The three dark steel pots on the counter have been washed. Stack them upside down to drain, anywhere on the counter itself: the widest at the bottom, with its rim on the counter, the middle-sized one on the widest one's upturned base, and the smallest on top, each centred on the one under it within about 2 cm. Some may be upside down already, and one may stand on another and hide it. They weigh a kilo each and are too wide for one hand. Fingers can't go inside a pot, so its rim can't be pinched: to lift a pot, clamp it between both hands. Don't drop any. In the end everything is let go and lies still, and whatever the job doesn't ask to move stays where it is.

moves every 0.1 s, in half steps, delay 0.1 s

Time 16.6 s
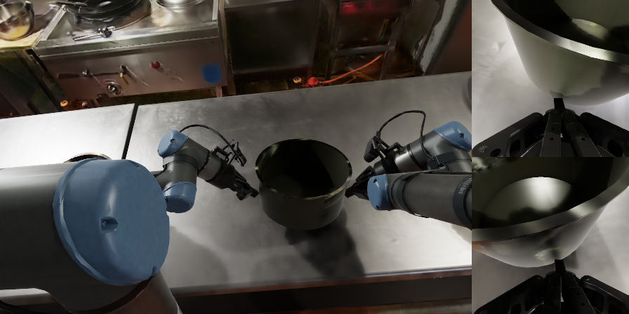C552 R561692363439579505542526587000 L496692366561579499533473409000

R493478509488500502500 L505484507486500498500
R495478509488500502500 L505484507486500500500
R495478509487498504500 L505486507486502500500
R495480509487498504500 L505484507488500500500
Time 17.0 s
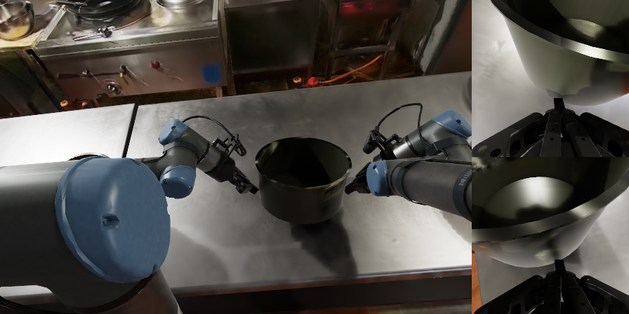C552 R561690365439579498542534584000 L496689367561579492533466412000

R495482509488500502500 L505484507488500498500
R495484509488500502500 L505484507488500498500
R495484509488500502500 L505486509488500498500
R495484509488498502500 L505486509488500498500
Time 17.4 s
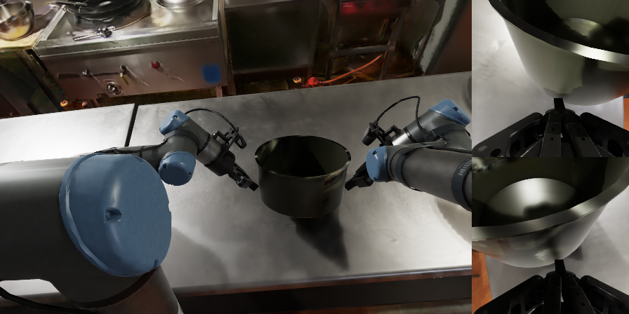C552 R561687366438578492541541581000 L496687369560578486533459415000

R495482509490500503500 L507486509488500498500
R494482511490500503500 L507484509488500498500
R495488507493500503500 L505490505494500499500
R495492505 L506494503
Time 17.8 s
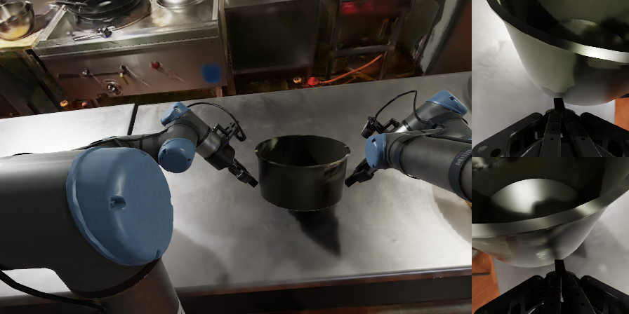C552 R561685367438577486541547578000 L496685370561577480533453418000

R494496501 L506498499
R494496501 L506498499
R494496501 L504498499
R494496501 L504498499
R494496501 L504498499
R494496501 L504498499
R494496501 L504498499
R494496501 L504498499
R494496501 L504498499
R494496501 L504498499
R494496501 L504498499
R493494503 L506496501498502500500
R493492505498500502500 L506494503
